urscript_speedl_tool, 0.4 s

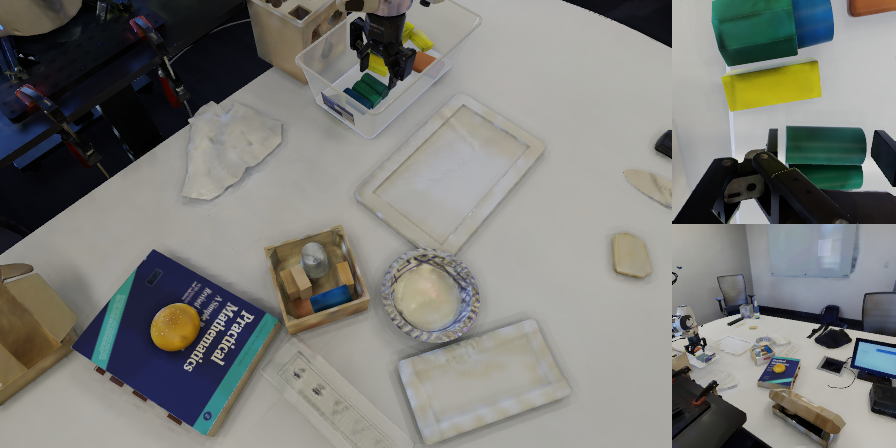R 85 652 667, 0 100 0, 73 0 -68, 71. Camera 684, 0 89 45, 100 0 0

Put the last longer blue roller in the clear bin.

speedl(in_tool([-0.002, -0.001, -0.060, 0.00, 0.00, 0.00]), a=5)
rq_move(50)
